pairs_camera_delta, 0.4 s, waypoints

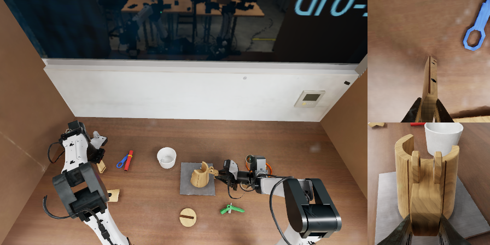R 158 245 854, -89 3 45, 30 -71 64, 21. L -408 177 866, -7 50 86, 98 21 -4, 11. Camera 889, 1 -66 -75

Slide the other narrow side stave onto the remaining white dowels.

R: position x=+0 y=+0 z=+0 grip=-5 | L: position x=+163 y=-42 z=-46 rotation rx=+2.0 ry=+19.5 rz=+22.8 grip=-11
